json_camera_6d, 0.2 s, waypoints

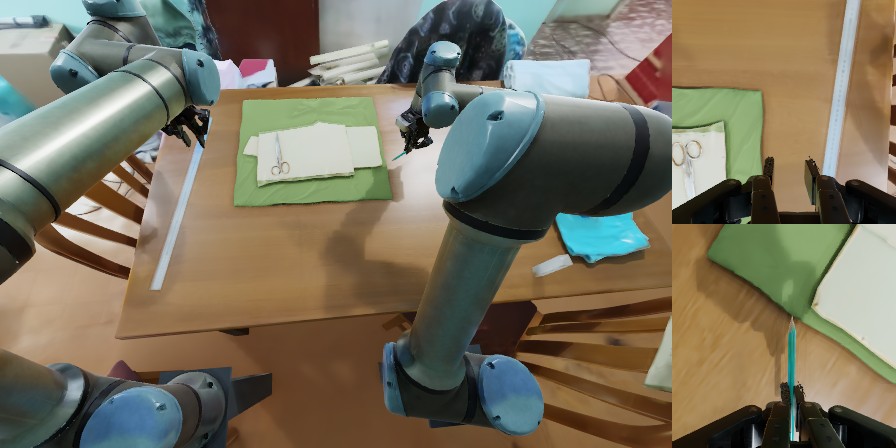R 239 -248 913, -3 44 90, -61 -72 33, 5. L -364 -214 714, -4 44 90, -100 6 -7, 31. Camera 757, 3 -44 -90
{"right": {"position": [0.239, -0.248, 0.913], "rotation": [-0.790, 0.537, -0.295, -0.612, -0.718, 0.332], "gripper": 0.005}, "left": {"position": [-0.364, -0.214, 0.714], "rotation": [0.087, 0.895, -0.438, -0.996, 0.063, -0.070], "gripper": 0.031}}

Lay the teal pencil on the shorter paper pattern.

{"right": {"position": [0.234, -0.254, 0.903], "rotation": [-0.790, 0.539, -0.293, -0.613, -0.718, 0.329], "gripper": 0.000}, "left": {"position": [-0.364, -0.214, 0.714], "rotation": [0.087, 0.895, -0.438, -0.996, 0.063, -0.070], "gripper": 0.030}}
